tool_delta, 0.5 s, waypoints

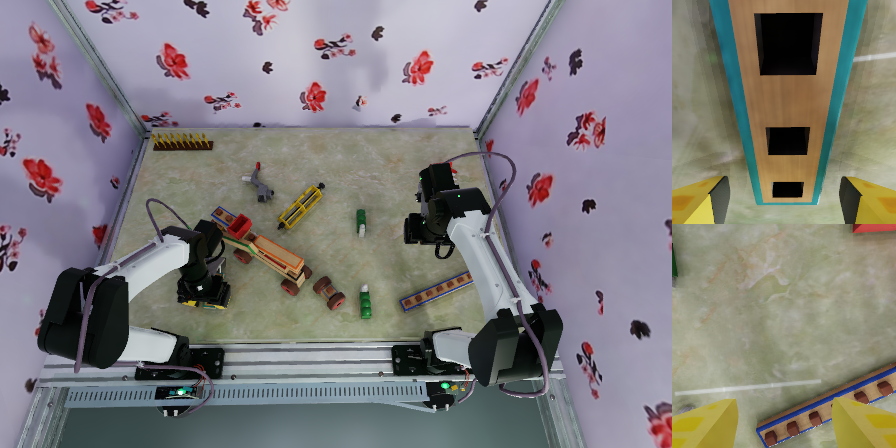R 227 752 383, 2 97 24, 100 -2 -3, 48. L -305 892 258, -1 97 -25, 100 -1 -9, 57. Camera 912, 2 88 48, 100 -2 0

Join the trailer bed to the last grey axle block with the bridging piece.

R500500500500500500499 L500500502500499500443
